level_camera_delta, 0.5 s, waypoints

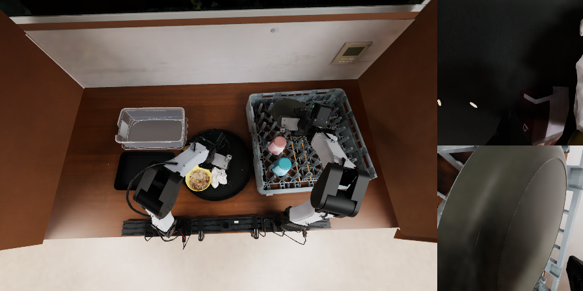R 352 775 434, -4 72 69, -4 -69 72, 84. L -54 872 251, 1 100 8, -24 8 -97, 0. Camera 895, -1 93 36, 100 1 0

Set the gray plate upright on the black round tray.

R501493501508500501501 L501481506501500500500
